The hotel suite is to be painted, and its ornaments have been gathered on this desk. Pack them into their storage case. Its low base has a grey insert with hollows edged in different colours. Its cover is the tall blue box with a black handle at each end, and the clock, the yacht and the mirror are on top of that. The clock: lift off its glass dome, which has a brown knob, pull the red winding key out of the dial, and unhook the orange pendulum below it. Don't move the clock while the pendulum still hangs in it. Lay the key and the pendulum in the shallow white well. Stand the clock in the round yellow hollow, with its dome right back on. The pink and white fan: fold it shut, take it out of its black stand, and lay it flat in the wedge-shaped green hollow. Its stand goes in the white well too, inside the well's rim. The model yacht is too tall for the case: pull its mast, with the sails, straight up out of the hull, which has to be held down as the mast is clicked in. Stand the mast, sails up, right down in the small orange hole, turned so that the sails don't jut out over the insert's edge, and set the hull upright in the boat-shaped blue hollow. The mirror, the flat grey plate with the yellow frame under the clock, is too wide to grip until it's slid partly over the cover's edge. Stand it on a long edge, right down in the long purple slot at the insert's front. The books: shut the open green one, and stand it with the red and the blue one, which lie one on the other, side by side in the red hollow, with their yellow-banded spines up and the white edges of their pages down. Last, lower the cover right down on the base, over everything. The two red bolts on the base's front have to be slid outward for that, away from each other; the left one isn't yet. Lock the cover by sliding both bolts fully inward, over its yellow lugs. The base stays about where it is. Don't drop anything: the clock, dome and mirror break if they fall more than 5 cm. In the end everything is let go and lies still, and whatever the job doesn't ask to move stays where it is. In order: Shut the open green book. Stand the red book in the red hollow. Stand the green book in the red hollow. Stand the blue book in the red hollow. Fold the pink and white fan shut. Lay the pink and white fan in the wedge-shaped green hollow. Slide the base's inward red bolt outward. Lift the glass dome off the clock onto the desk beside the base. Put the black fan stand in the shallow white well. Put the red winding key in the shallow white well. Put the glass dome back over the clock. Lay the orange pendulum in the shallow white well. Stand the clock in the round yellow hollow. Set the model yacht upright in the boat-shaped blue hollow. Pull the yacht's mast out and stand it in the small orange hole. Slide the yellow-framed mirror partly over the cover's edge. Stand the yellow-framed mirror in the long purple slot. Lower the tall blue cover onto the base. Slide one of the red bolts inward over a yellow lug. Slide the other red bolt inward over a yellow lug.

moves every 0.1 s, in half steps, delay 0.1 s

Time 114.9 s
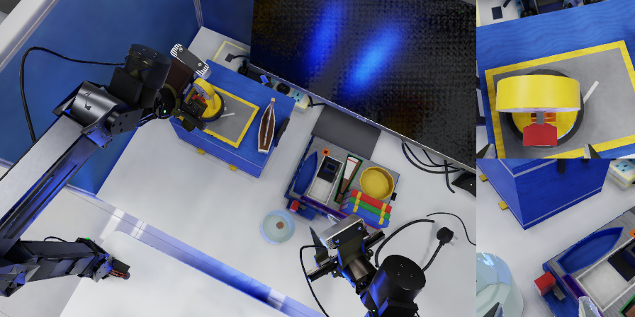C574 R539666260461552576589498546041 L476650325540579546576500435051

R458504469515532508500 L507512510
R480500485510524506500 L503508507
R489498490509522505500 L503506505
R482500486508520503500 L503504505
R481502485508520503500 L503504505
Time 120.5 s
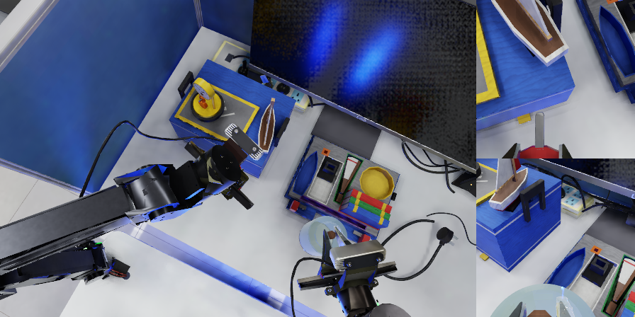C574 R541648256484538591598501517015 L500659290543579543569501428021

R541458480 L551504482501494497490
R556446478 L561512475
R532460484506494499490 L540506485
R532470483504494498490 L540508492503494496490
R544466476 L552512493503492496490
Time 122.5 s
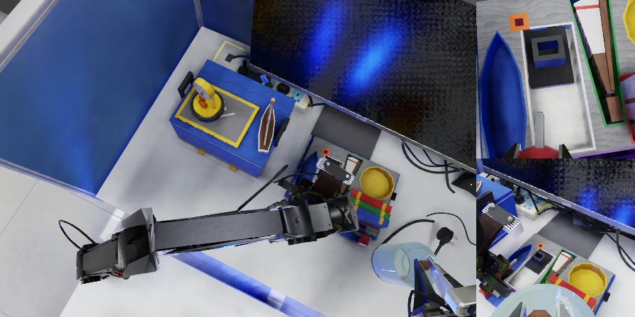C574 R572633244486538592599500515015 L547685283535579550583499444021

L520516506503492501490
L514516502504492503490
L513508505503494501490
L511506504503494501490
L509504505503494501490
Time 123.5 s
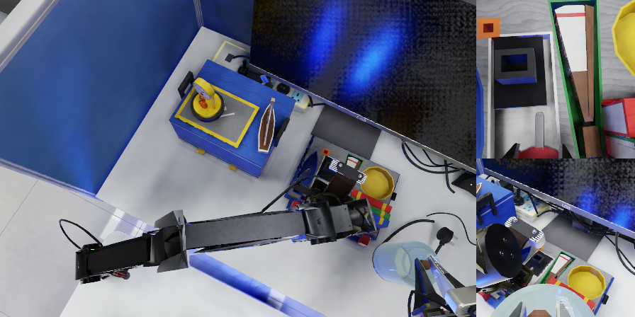C574 R572632244486537592599499515015 L556691284532579552586499449021

L496496502
L496496502
L496496502
L495496504
L497496504
hold
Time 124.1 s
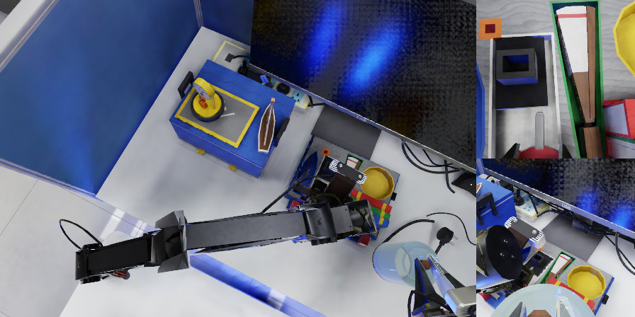C574 R572632244486537592599499515015 L555691284531579553586500450021

hold
hold
hold
L502516499
L502530499
L503534496
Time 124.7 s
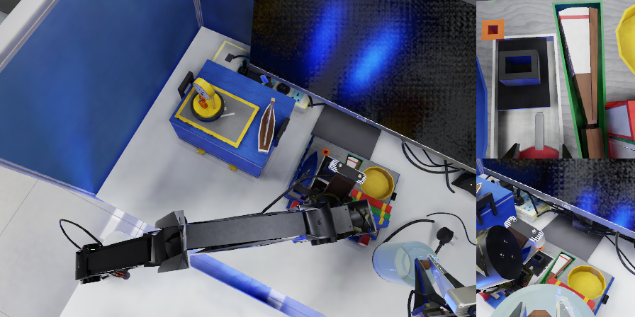C574 R572632244486537592599499515015 L555692284531579554587500450021

L504526498
L505516497
L504512500
L503510501
L502508499
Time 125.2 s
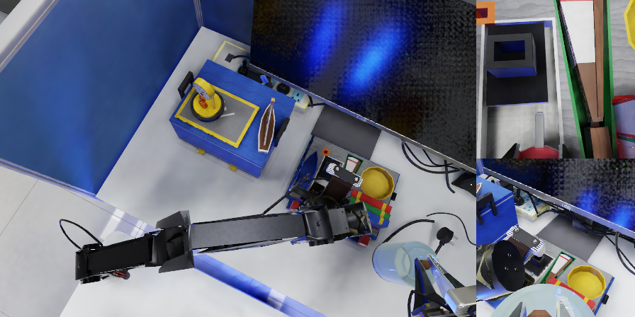C574 R572632244486537592599499515015 L555696284531579553587500450021

L502506499500500500514
L502504499500500500513
L502502499500500500509
hold
hold
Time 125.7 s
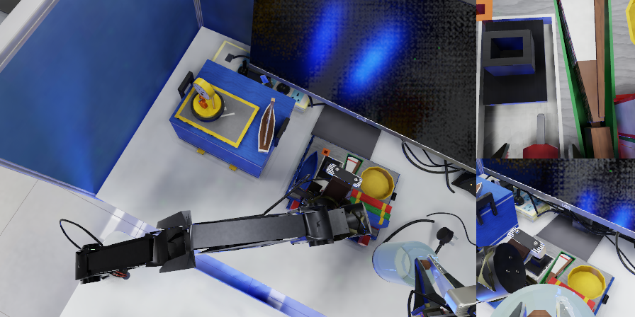C574 R572632244486537592599499515015 L555697284531579553587500450032

hold
L491458500502502499500
L482414500505502496500
L447400501513510489500
L419412502521516483500
L426436503521516483500
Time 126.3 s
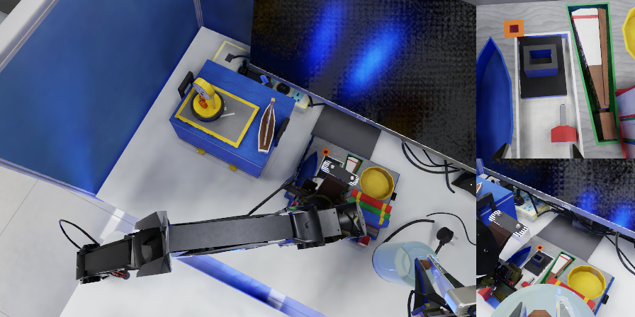C574 R572632244486537592599499515015 L547685283534576556585500447033

L444444503520514482500
L446448504519514484500
L444450503517514485500
L443448505517514485500
L443450505517512485500
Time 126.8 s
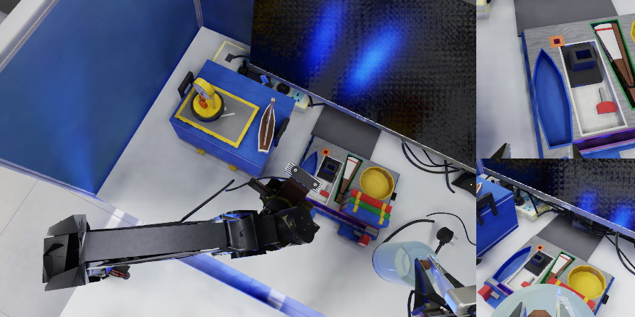C574 R572632244486537592599499515015 L530674283548563561579500438033

L469468504511508490500
L466472508511508490500
L448474512513508489500
L438464514515510486500
L469470508510508489500
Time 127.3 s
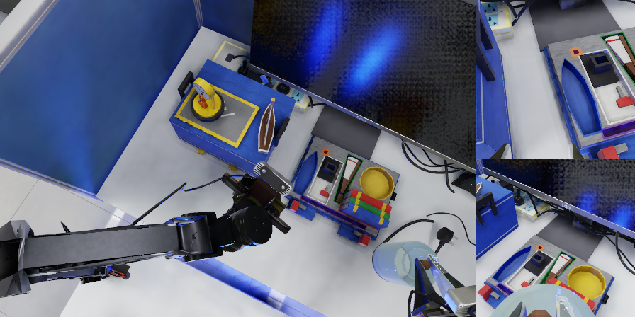C574 R572632244486537592599499515015 L517667284556553564575501434033

L469478513509506491500
L452484521511506490500
L439480530514504487500
L467482518508504489500
L468484517509504491500
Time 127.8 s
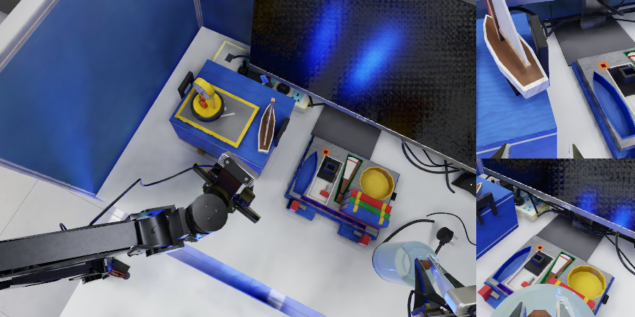C574 R572632244486537592599499515015 L505663290560543568575501433033

L456488524511504490500
L441486535512502488500
L470486521508504489500
L472486520509506491500
L458488529511504490500
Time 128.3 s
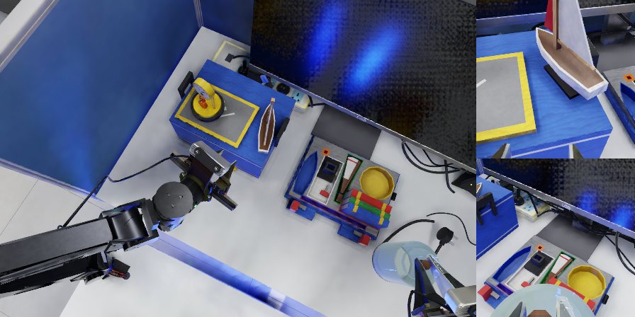C574 R572632244486537592599499515015 L494661297561535570575500434033

L443486539513502489500
L470486521509504491500
L476488525508506494500
L465492539508506494500
L457492545510502493500
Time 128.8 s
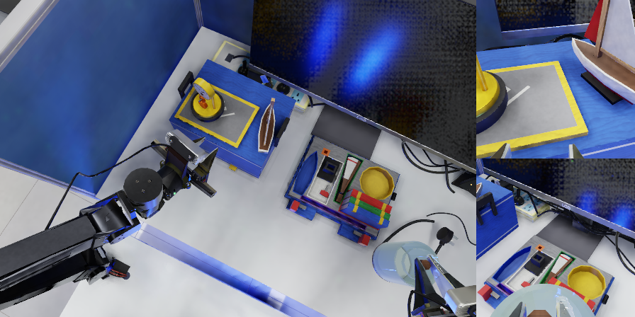C574 R572632244486537592599499515015 L482660305562528573576500435033

L477490527508506494500
L488490521508508494500
L490492525507506497500
L488496526505504497500
L492496520505506497500
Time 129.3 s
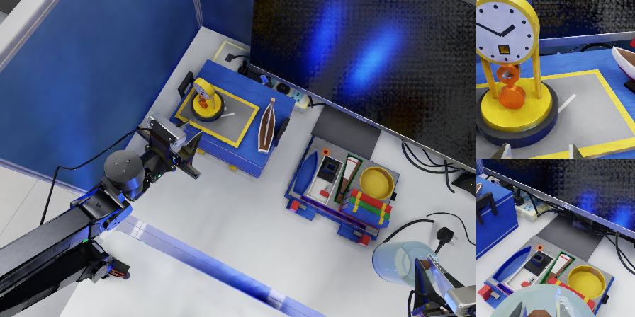C574 R572632244486537592599499515015 L475660314561524575577500437033

L496492515507506497500
L499492512505506497500
L500492509505506497500
L500492509505506497500
L498490510505506497500
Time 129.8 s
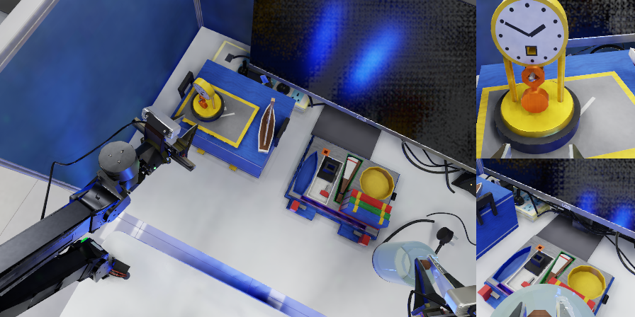C574 R572632244486537592599499515015 L472661318562523575577500437033

L498490510505504497500
L502490504505504497500
L506488499505506497500
L506488499504506498500
L506490499504506498500
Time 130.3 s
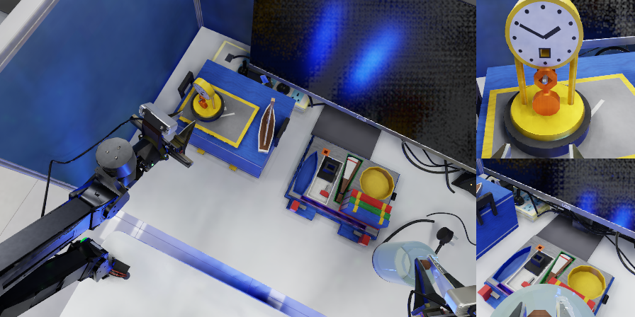C574 R572632244486537592599499515015 L471661320562522575577500437033

L505492497504504498500
L507494497
L504494498
hold
hold
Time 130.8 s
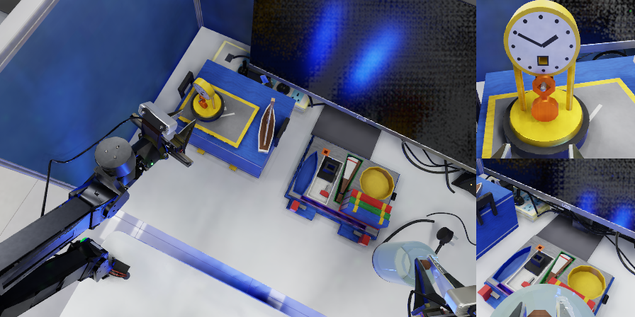C574 R572632244486537592599499515015 L472659320563521575577500436033

hold
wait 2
L514506515
L527512533
L532508542
L533500540
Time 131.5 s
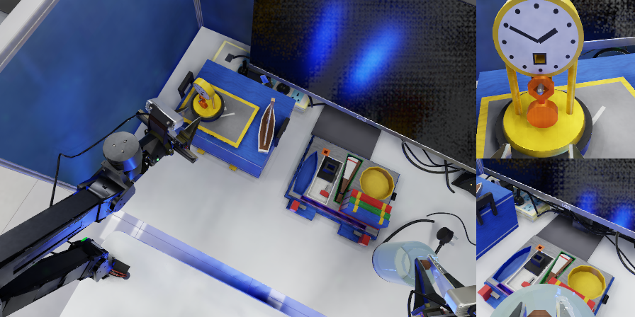C574 R572632244486537592599499515015 L475662323563522574576500435033

L524498531
L515498522
L508496516
L506496513
L504496509
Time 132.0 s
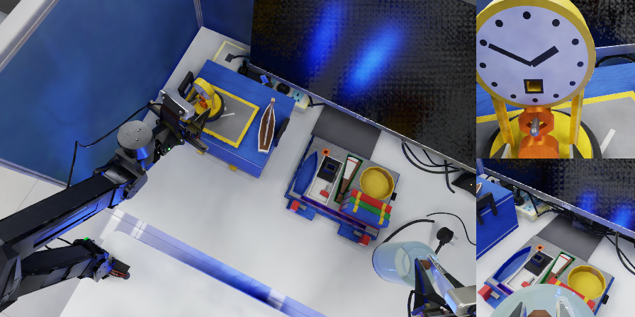C574 R572632244486537592599499515015 L480663329564521574576500435033

L503496507
L503494505501500497478
L500494504501500497478
L499496503502500499487
L501494502502500499490
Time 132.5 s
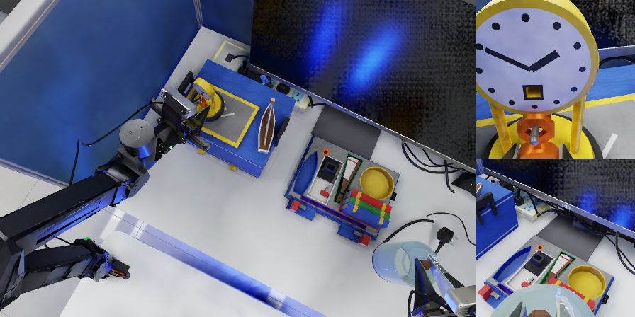C574 R572632244486537592599499515015 L480663330564521574576500435021

L503494501501500497490
L501496502502500499490
L501496502
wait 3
L500496500
L499492498
L493492495
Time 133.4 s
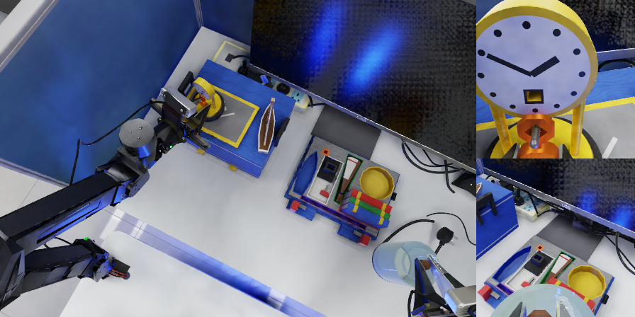C574 R572632244486537592599499515015 L480663330564520574576501435021

L489496490
L488494484
L486492480
L477490467
L468488456498500501490
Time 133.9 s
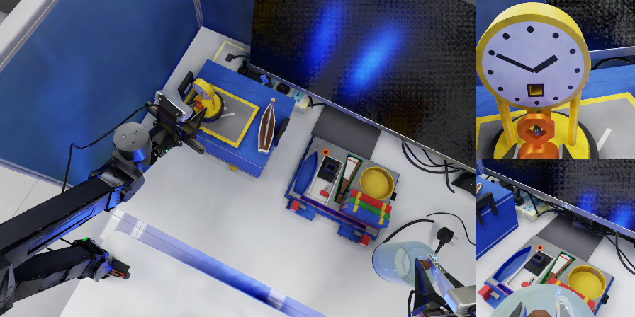C574 R572632244486537592599499515015 L478662326564521574576500435021

L492488442493500503490
L520492435490502507490
L528500438487502511490
L531500445487498511490
L537500447486496511490
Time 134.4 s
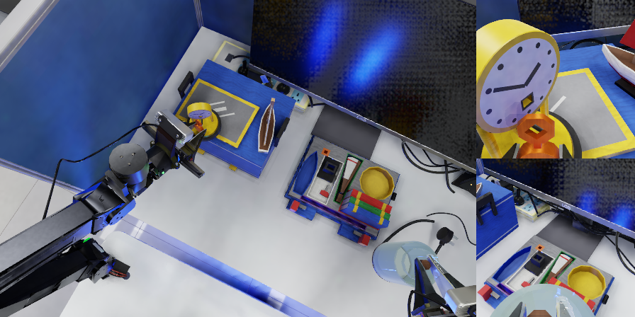C574 R572632244486537592599499515015 L480659313564528571574501433021

L537516442481496516490
L540522445479496517490
L543522451481496516490
L546524453481496516490
L548524457484494517490
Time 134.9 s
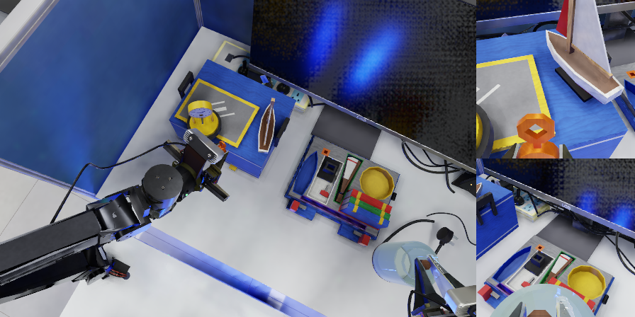C574 R572632244486537592599499515015 L492659299562542567573500432021

L551526462484494517490
L550526465484494517490
L552526464484496517490
L552528464484494517490
L551530467484494517490
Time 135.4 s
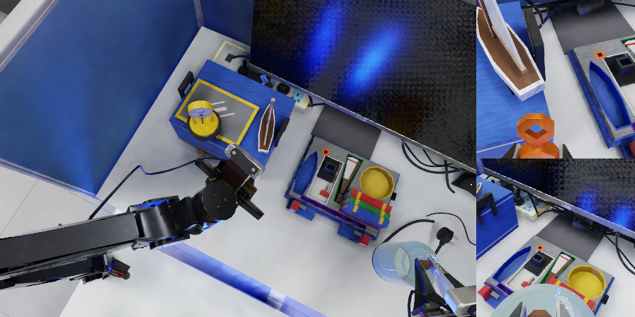C574 R572632244486537592599499515015 L508662289557556561573499432021

L550534474484492517490
L550538478484490517490
L550540480484488517490
L548546488484486517490
L546550494484484517490
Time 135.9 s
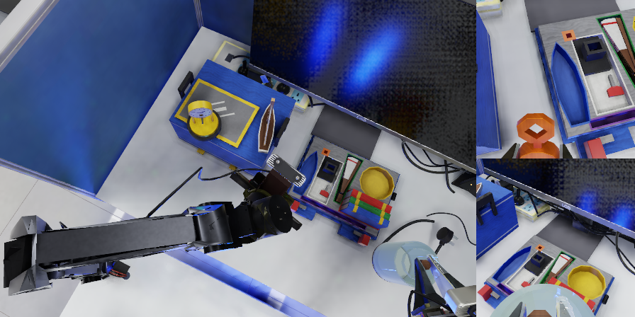C574 R572632244486537592599499515015 L524669283548568555576497436021

L543552497483484519490
L543552497482484518490
L541554498482484518490
L535552499484486517490
L514538498489490514490
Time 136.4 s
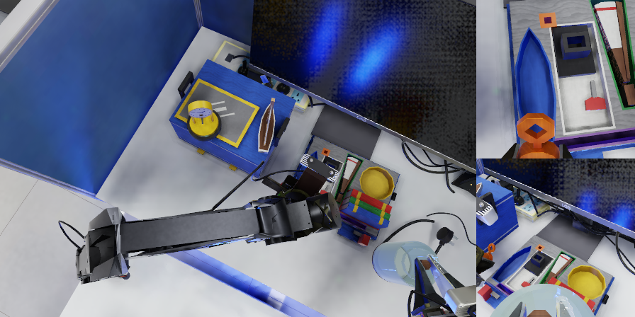C574 R572632244486537592599499515015 L539680283535579549584497445021

L508530498491492513490
L512526501492492511490
L511530499492492511490
L504528500493492512490
L500520500494494512490
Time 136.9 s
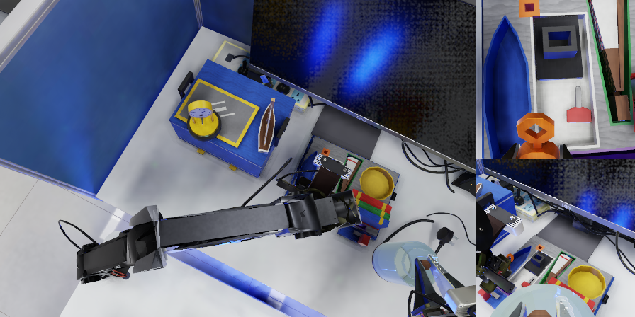C574 R572632244486537592599499515015 L546686283529584545587497450021

L496516500495494509490
L496516500495496509490
L497516499495496509490
L496516500496496511490
L495516498496496511490
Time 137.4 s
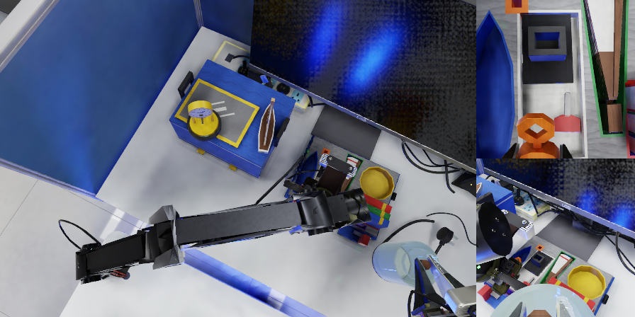C574 R572632244486537592599499515015 L549689283526586543588497453021

L488512499498496510490
L484508499499498507490
L485504501499498507490
L487502500
L487500500
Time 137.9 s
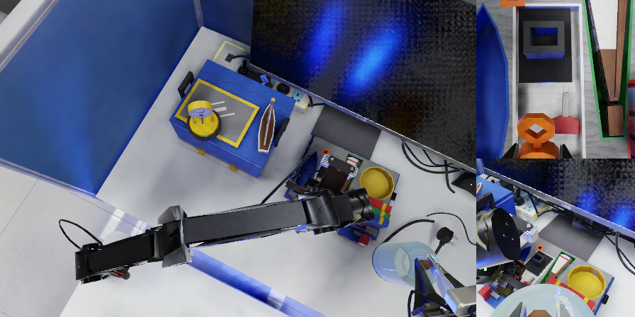C574 R572632244486537592599499515015 L550690283524588542589498454021

L484506499501500506490
L489504501
L496494502
L499490503
L499494503
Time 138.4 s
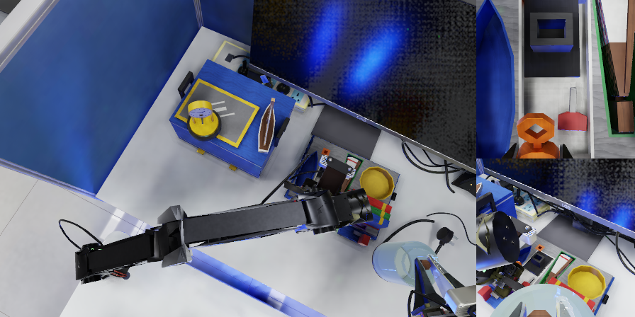C574 R572632244486537592599499515015 L549692283521588542589500454021

L498496501
hold
hold
hold
hold
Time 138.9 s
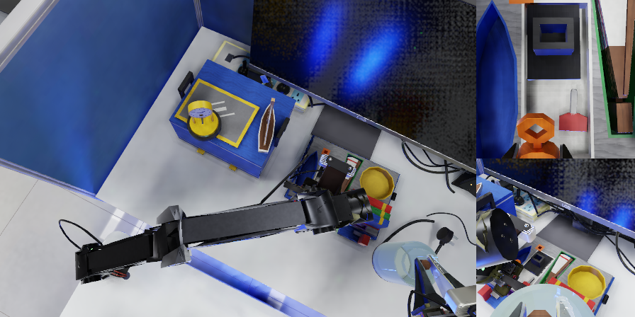C574 R572632244486537592599499515015 L548691283522588542589500454021

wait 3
L503514501
L504530498
L504532500
L506524499
L506514499503500496490
L504512500
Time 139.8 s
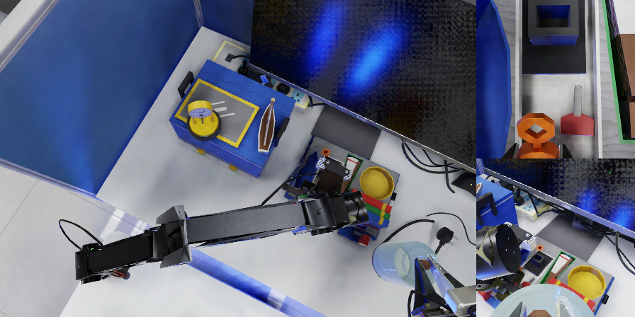C574 R572632244486537592599499515015 L548697283521588542589501454021

L504506500
L505500502
L504500503499498498514
L503498501499498498508
hold
